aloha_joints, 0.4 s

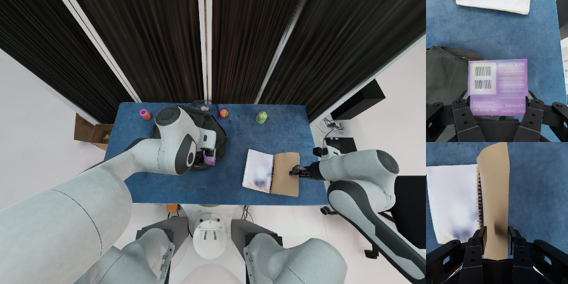R joints 45 -61 -87 -155 -56 122 -24, 331 -384 119, 5 28 -96, -20 -94 -29, 28. L joints -23 -11 -2 -150 -24 142 44, 384 36 178, -3 -26 -97, -100 8 1, 58. Camera 187 1 848, 36 0 -93, 4 -100 1
[-0.394, -0.187, -0.037, -2.624, -0.418, 2.481, 0.762, 0.68, 0.787, -1.059, -1.512, -2.705, -0.982, 2.125, -0.411, 0.33]

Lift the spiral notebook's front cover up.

[-0.457, -0.084, -0.118, -2.546, -0.442, 2.547, 0.632, 0.22, 0.786, -1.179, -1.684, -2.612, -0.913, 2.122, -0.608, 0.40]
